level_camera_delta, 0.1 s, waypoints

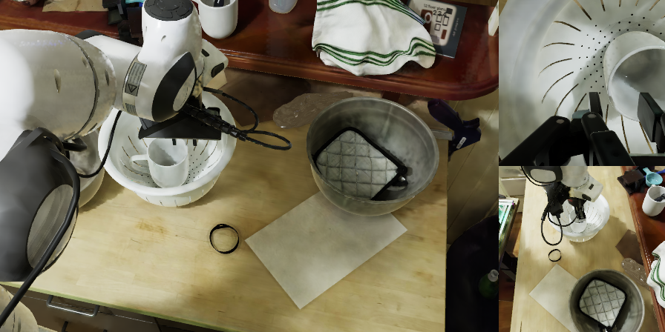R -123 872 636, -3 100 6, -100 -3 2, 35. Camera 1025, 0 84 55, 100 0 0

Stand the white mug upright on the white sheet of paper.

R500538501500500500500
